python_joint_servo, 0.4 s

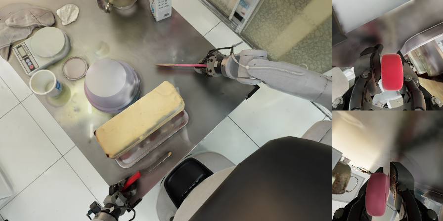R joints 72 27 -84 -120 118 15 -41, 402 -346 23, 64 14 -76, -64 64 -42, 10. L joints 151 14 -109 -132 -105 2 5, 253 165 25, 29 -61 -73, 90 -8 43, 18. Camera 229 -2 796, 16 -15 -98, -68 -74 0
right.servo_j([1.249, 0.476, -1.459, -2.090, 2.060, 0.261, -0.720])
right.gripper.move(0.010)
left.servo_j([2.640, 0.246, -1.896, -2.304, -1.830, 0.031, 0.086])
left.gripper.move(0.018)

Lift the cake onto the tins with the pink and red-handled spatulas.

right.servo_j([1.253, 0.475, -1.460, -2.088, 2.061, 0.262, -0.722])
right.gripper.move(0.023)
left.servo_j([2.641, 0.252, -1.899, -2.299, -1.834, 0.031, 0.079])
left.gripper.move(0.032)
